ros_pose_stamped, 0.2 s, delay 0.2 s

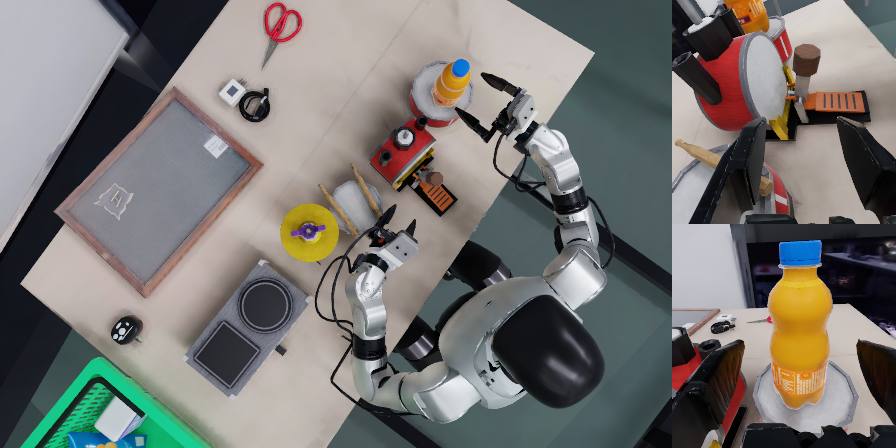R 348 -276 179, 98 21 -2, 21 -98 -1, 82. L 262 -27 115, 29 -90 -33, -93 -19 -31, 48. Camera 257 149 1194, 7 -6 -100, -66 -75 0
right_pose: {position: {x: 0.3482, y: -0.2756, z: 0.1794}, orientation: {x: -0.710, y: -0.070, z: -0.696, w: 0.076}}
right_gripper: {position: 0.0818}
left_pose: {position: {x: 0.2615, y: -0.0269, z: 0.1154}, orientation: {x: 0.572, y: -0.579, z: 0.520, w: 0.259}}
left_gripper: {position: 0.0478}

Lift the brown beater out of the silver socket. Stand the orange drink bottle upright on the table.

right_pose: {position: {x: 0.3478, y: -0.2742, z: 0.1794}, orientation: {x: -0.710, y: -0.072, z: -0.697, w: 0.077}}
left_pose: {position: {x: 0.2728, y: -0.0955, z: 0.1029}, orientation: {x: 0.518, y: -0.625, z: 0.507, w: 0.290}}
left_gripper: {position: 0.0472}
